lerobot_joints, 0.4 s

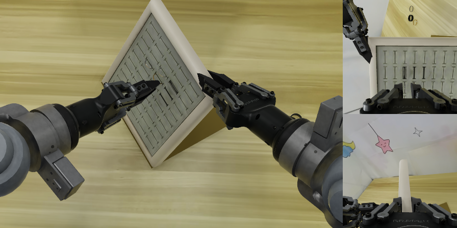R joints -65 46 -8 127 70 -22 18, 415 12 202, 63 68 -37, 48 -72 -51, 16. L joints 78 -25 -7 -128 44 -2 24, 402 89 167, 56 -64 -52, -31 42 -85, 15. Camera 97 40 1000, 30 2 -95, 6 -100 0
{"right_j1.pos": -65.2, "right_j2.pos": 46.3, "right_j3.pos": -8.1, "right_j4.pos": 126.8, "right_j5.pos": 70.3, "right_j6.pos": -22.4, "right_j7.pos": 17.7, "right_grip.pos": 16, "left_j1.pos": 78.5, "left_j2.pos": -24.8, "left_j3.pos": -7.2, "left_j4.pos": -128.1, "left_j5.pos": 43.5, "left_j6.pos": -2.4, "left_j7.pos": 23.5, "left_grip.pos": 15}

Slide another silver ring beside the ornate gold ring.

{"right_j1.pos": -65.2, "right_j2.pos": 46.3, "right_j3.pos": -8.1, "right_j4.pos": 126.8, "right_j5.pos": 70.3, "right_j6.pos": -22.4, "right_j7.pos": 17.7, "right_grip.pos": 0, "left_j1.pos": 77.0, "left_j2.pos": -25.5, "left_j3.pos": -7.1, "left_j4.pos": -125.8, "left_j5.pos": 43.4, "left_j6.pos": -4.7, "left_j7.pos": 22.4, "left_grip.pos": 15}
